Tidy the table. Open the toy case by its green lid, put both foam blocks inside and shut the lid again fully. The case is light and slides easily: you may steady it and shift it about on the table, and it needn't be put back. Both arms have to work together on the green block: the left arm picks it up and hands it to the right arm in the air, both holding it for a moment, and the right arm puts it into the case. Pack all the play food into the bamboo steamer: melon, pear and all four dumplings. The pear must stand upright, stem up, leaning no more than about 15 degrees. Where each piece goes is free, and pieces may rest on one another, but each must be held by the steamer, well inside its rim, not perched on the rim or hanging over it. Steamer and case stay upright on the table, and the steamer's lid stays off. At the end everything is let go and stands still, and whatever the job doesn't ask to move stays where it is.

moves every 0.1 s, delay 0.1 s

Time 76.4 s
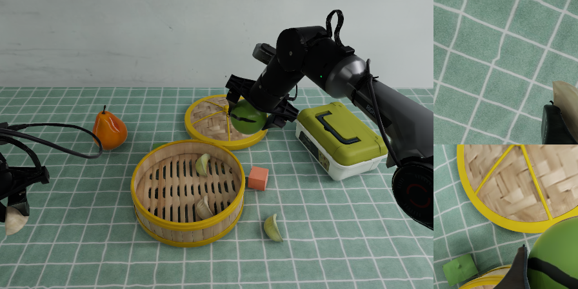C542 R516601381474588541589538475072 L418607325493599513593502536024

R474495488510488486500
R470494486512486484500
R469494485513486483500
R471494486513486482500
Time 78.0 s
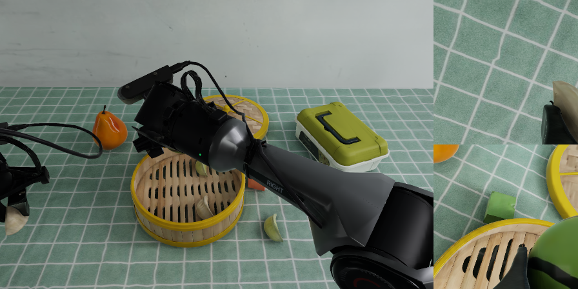C542 R483597363497571571588468535072 L418607325493599513593502536024

R497532503500499495500
R498533503
R498535502
R498538501
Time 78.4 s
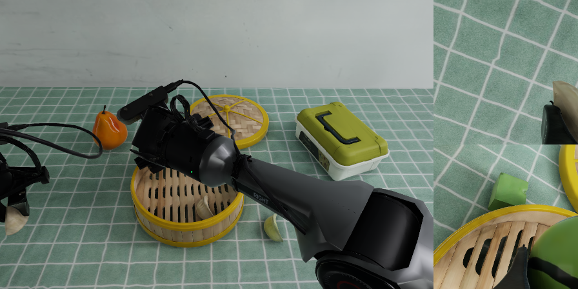C542 R482606363500571570586464537072 L418607325493599513593502536024

R498528501500500499517
R498516501500500499517
R498508501501500499509
R499506501
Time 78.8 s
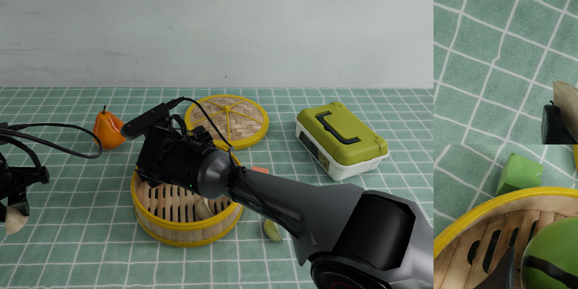C542 R482612363500572570585464537088 L418607325493599513593502536024

R498506501
R498506501
R499506500
R499504500
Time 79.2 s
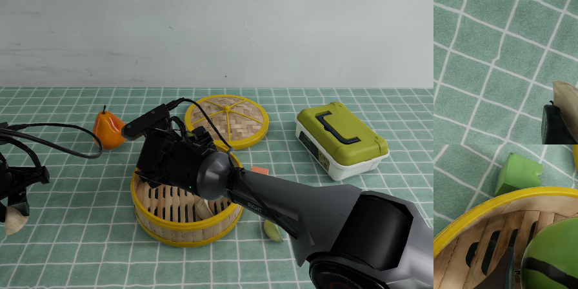C542 R482613363501571570585463537088 L418607325493599513593502536024

R499488500
R500475500
R500463498501499501500 L507499503501503500500
R501456495 L514498505501506500500
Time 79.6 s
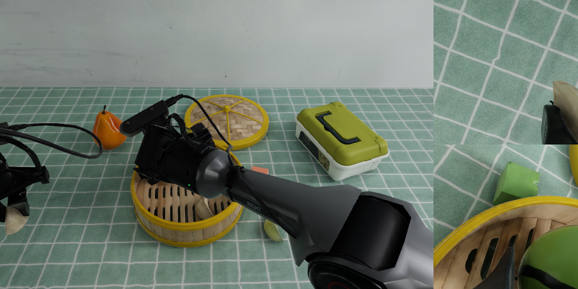C542 R482611364500570571585463536088 L418607325493599513593502536024

R501455494501500502500 L517497507502508500500
R513464487498502504500 L524496510503511501500
R526477480494505505500 L529496512503513501500
R535488475490506506500 L532495513504515501500
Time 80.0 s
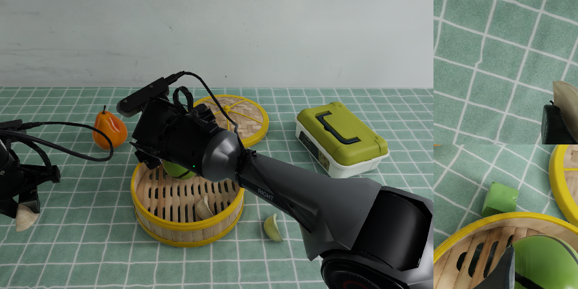C542 R484599362500571571586464536088 L424607327495599514596501528024

R527495482492505505500 L524496511503512501500
R527499485492505505495 L522497510503511501500
R528503485491506504495 L522497510502511501500
R532505482490506505493 L525498511502512501500
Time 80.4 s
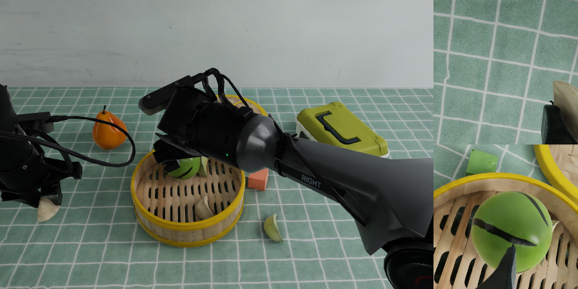C542 R494598356501577564589470534085 L432605330496598519599501515024

R533505482490506505500 L527498511502513501500
R533505482490506505500 L527500511502513501500
R533505482489507505500 L527500511502513501500
R533505481489507505495 L527500511502513501500
